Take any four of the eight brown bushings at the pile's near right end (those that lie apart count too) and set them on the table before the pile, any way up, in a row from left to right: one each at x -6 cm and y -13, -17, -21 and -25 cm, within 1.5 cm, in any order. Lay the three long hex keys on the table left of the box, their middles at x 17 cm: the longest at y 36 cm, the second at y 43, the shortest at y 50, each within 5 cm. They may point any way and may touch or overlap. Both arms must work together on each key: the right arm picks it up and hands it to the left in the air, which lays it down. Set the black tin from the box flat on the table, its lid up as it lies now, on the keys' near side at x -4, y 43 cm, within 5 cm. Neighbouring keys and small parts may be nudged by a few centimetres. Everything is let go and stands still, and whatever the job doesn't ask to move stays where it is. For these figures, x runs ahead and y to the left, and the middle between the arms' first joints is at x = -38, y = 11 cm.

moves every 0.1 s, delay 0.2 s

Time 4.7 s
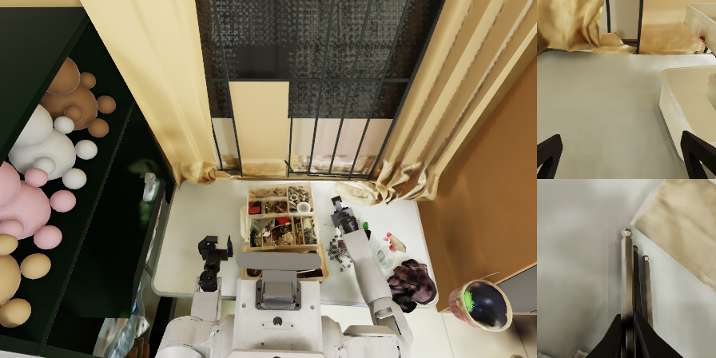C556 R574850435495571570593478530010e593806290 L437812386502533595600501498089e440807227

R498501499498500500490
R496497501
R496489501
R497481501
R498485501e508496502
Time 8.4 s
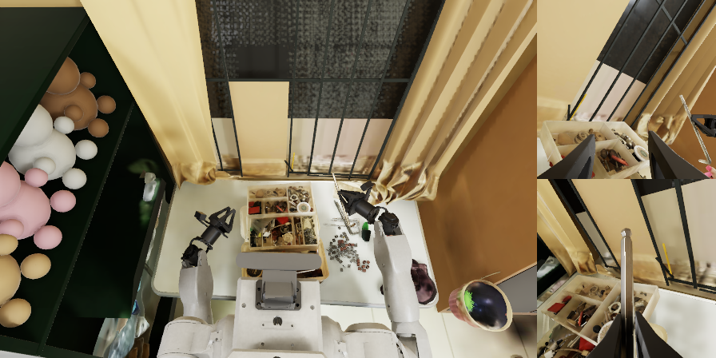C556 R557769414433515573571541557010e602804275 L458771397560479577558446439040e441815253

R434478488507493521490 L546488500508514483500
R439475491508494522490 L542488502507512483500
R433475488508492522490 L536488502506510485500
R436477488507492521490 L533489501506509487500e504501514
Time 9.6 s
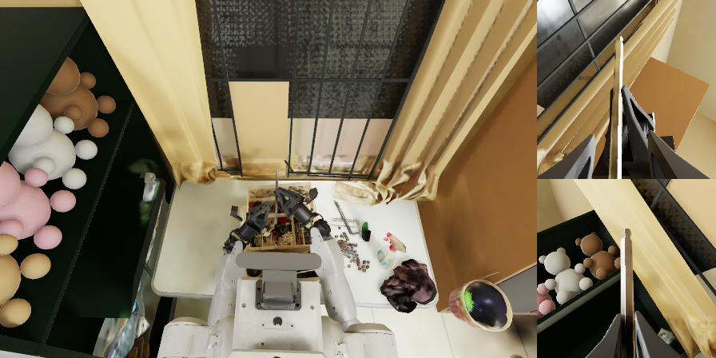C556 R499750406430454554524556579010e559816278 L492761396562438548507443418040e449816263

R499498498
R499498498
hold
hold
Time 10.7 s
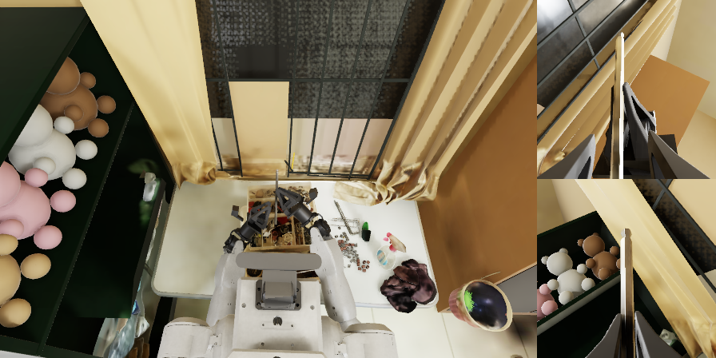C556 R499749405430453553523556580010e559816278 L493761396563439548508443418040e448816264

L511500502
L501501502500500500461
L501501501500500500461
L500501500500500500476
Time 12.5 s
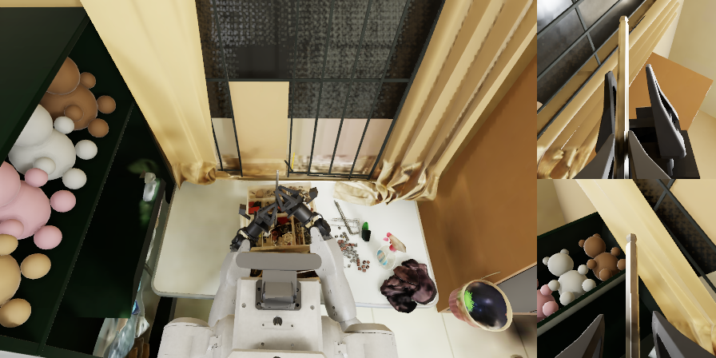C556 R499748405430452553523556580036e559816278 L499762397563440549508442419010e447817266

R508505501499501497500 L491501500499498502492
R516507502499502494500 L483503501497497505492
R534513505497504489500 L462508502494493513492
R550520507495506483500 L446514501491491518492
R561525509494507480500 L436516500491490521492
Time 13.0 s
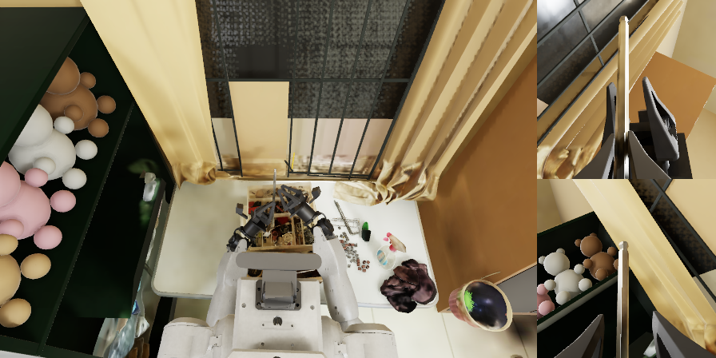C556 R503749406429456555527555579036e563816278 L494761398564444552513441420010e444816265

R561525508494507479500 L436516499490491521492
R560525508494507479500 L438515499490491522492
R561525507494506479500 L438514499490490522492
R562525508494507478500 L443519500490490521492
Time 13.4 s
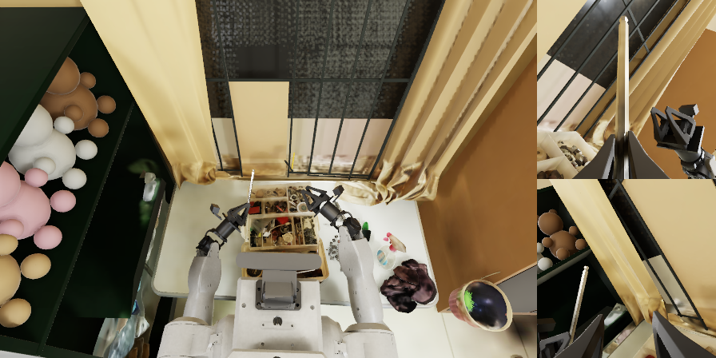C556 R527757410427480565549552570036e581812276 L469767400568471567541439432010e427814259

R562526509494507478500 L449524500490491521492
R557530509493507479500 L459533501489491521492
R552535510493507479500 L465538502489490521492
R543540510493507479500 L475545502490490521492
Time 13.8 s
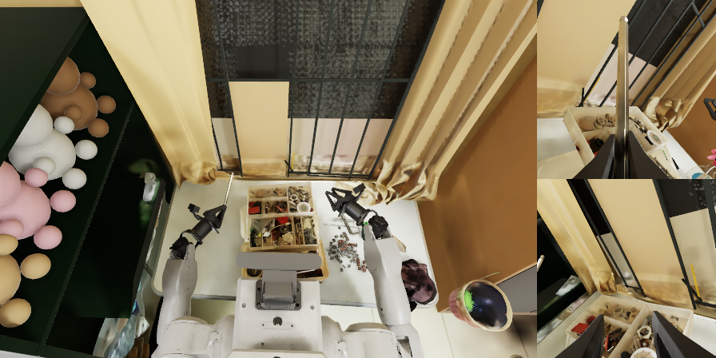C556 R552765413432505573569540561036e600805274 L446775401562501578567447448010e411810255

R537545511493507480500e536476497 L483551502490490521492
R527552512493507480500e529480499 L494559503490490521492
R522556512493507479500 L499565504489490520492e493496498
R514559513494507479500 L501566505490490520492e497499502
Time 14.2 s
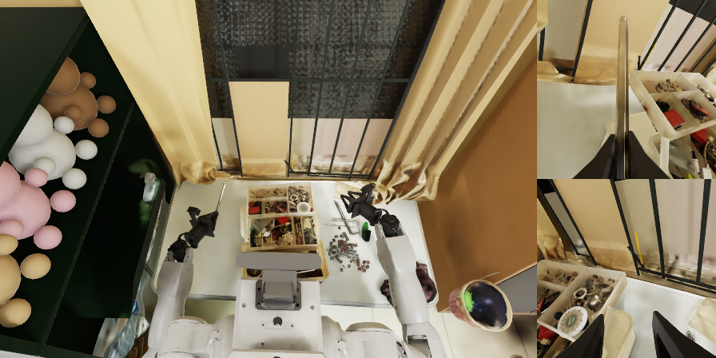C556 R568781417446530578584524549036e613797273 L437793403545529585587465465010e404807252

R505562514494507481500 L500565505490490521492
R502563515494507481500 L498564507491489521492
R503563516494507481500 L502561508491490519492
R502560516494507482500e488506521 L503554507493492515492
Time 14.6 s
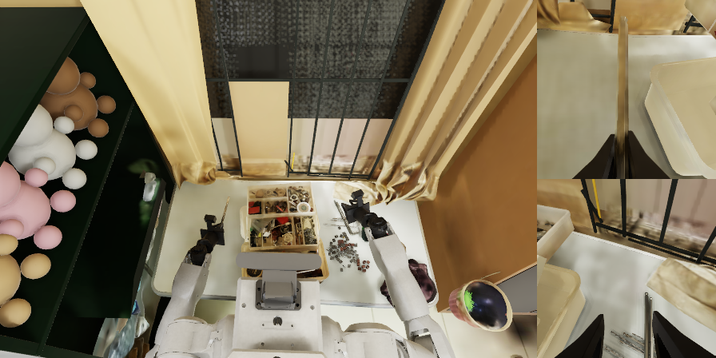C556 R573807422466551579592501538036e617795275 L438822403520552583598490482010e405807253

R501558517494507484500 L501548506495494511492
R501547517492505488500 L498534505498496506492e504503508
R500540518490504492500 L496525504500498503492
R500530517492503495500 L495515503
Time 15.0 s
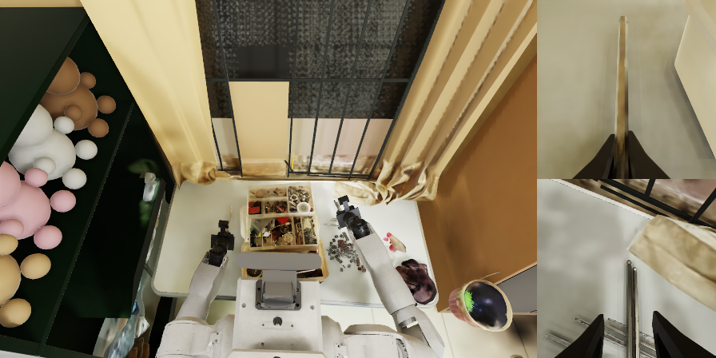C556 R574832427488565575593482531036e612797282 L440844405503562578599507491010e411810256

R501524515494502497500 L494511502
R502518508496501499500e499497514 L496505502
R502513503e504495507 L497501502
R502505501 L498500502500499501516
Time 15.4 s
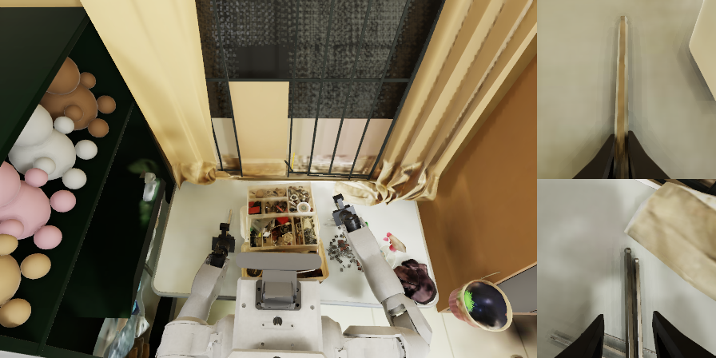C556 R574844433495573569593479529036e606799291 L439850405501562579599508492010e411810257

R505501501 L498499502500499501516
R504502500 L498500501500499501513
R502501499 L498501500
R502501499 L498501500
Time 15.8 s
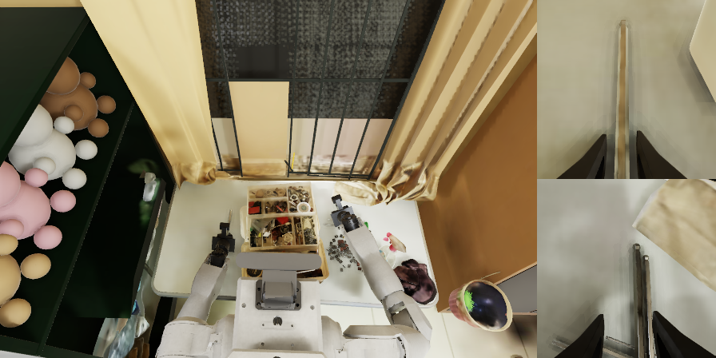C556 R573847433494574568593480530036e607798293 L439850406501562579599508492023e411811258

R502501499 L497501500
R502501500 L497502500
R502501500 L498495499501500500500
R502501500 L498489498503500500500
R502501499 L498477495505500501500
R502502499 L497470493506500501500
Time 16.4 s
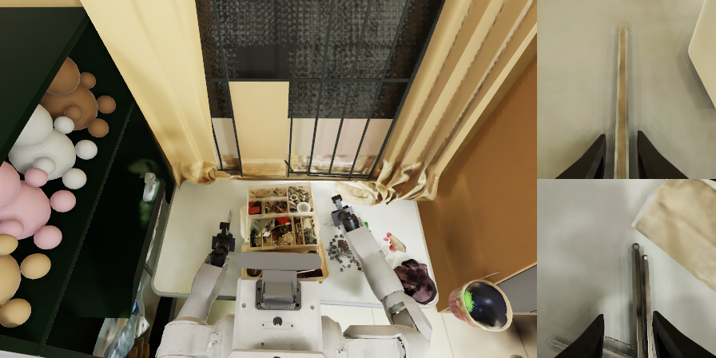C556 R573847433494574568593480530036e607798293 L440848406501560580599508492024e411810257

Re508494502 L497472492506500501500
Re509493503 L496477493505499501500
R503499500 L497489495
R504497502 L497499497
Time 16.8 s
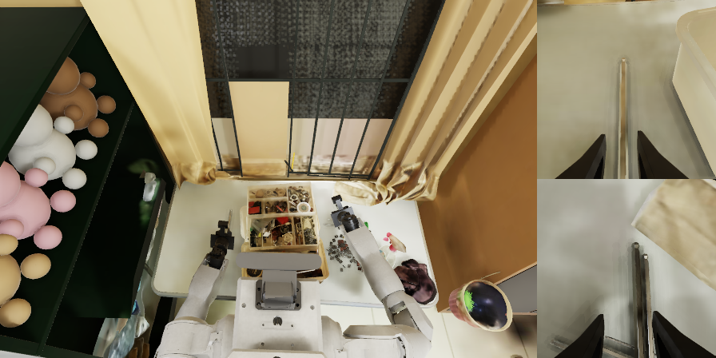C556 R573847433494574567593480530036e608798293 L440836405502553585599508492024e409809254

R501499502 L497502499
L497503499
L497503499
L497503499
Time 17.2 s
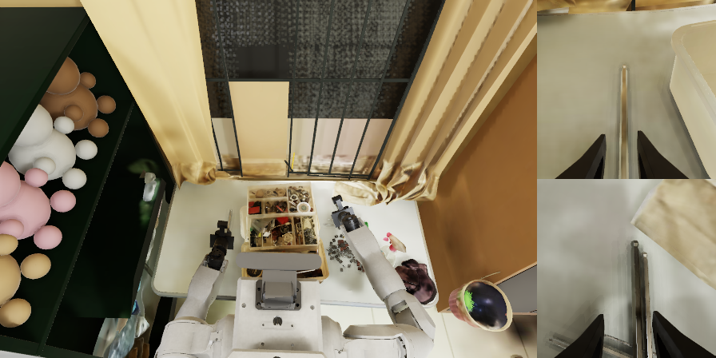C556 R573847433494574567593480530036e609797293 L440833404502552585599508492024e409809253

L497503499
L498502499
hold
hold
hold
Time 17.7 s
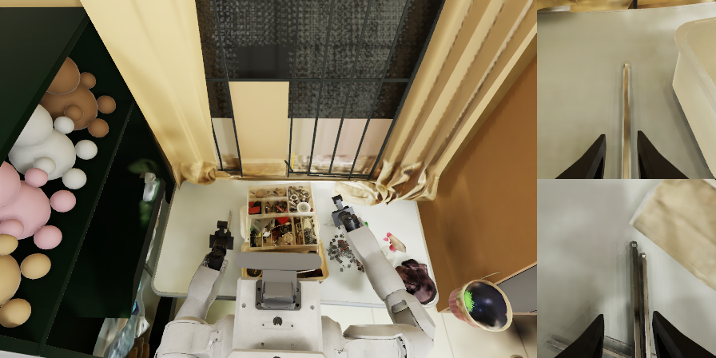C556 R574847433495574567593480530036e609797294 L440834404502552585599509493024e409809253

hold
R500500500500500500488
R500500500500500500488
R500500499500500500493
hold
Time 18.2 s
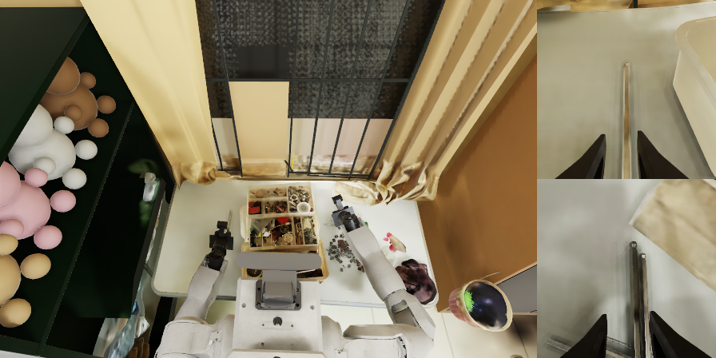C556 R574847433495574567593480530028e609797294 L440834404501552585599509493024e409809253

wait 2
R500503502
R500506505
R501509504
R502509503
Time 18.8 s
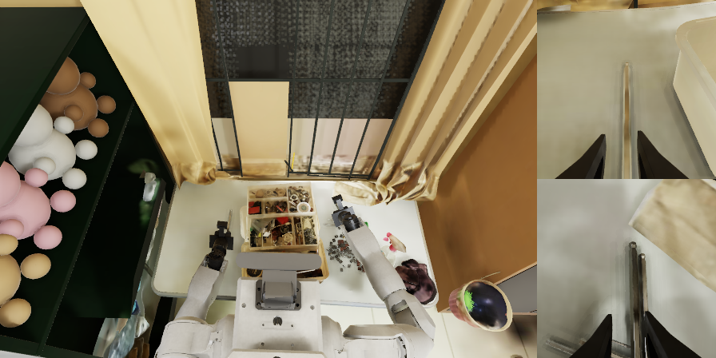C556 R574847434495573568593479530024e609797294 L440834404501552585599509493024e409809253

R500510500
R499510498e505497501
R500509495e507496499
R502507493
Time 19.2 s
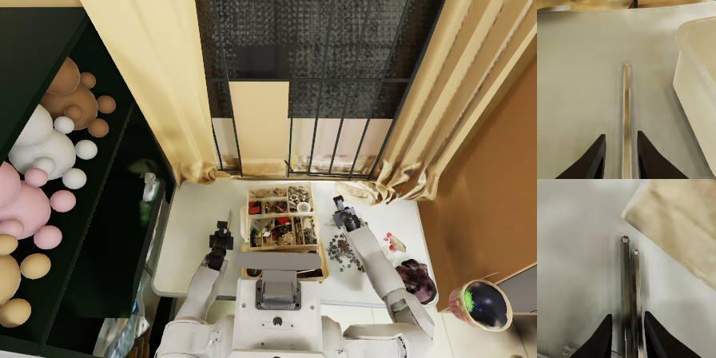C556 R576851435496573568593478529024e609796295 L440834404501552585599509493024e409809253

R500500500500500500500
R500500500
hold
hold
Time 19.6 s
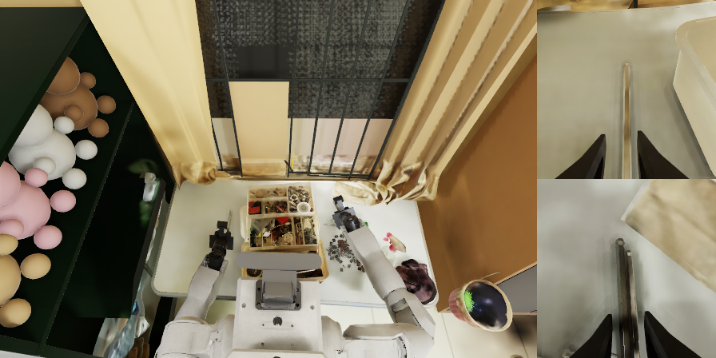C556 R576850435496572569593478529024e609796295 L440834404501552585599509493024e409809253

hold
R500495500
R500489500
R495487499500499500513
R489486498500499501513
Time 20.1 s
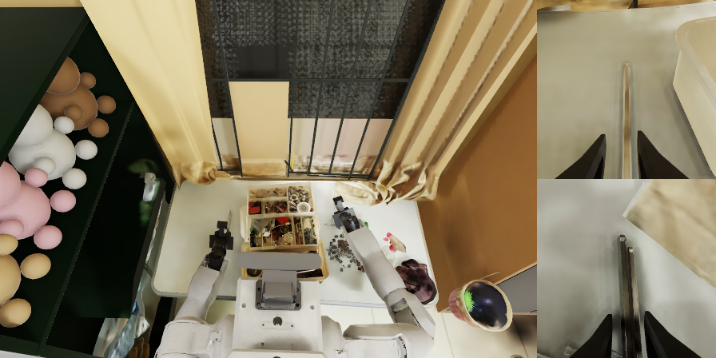C556 R576850435496573568593478529024e609796294 L440834404501552585599509493024e409809253

R492490498499499501508
R496492499e510492504
R500498499e510491505
R504500501
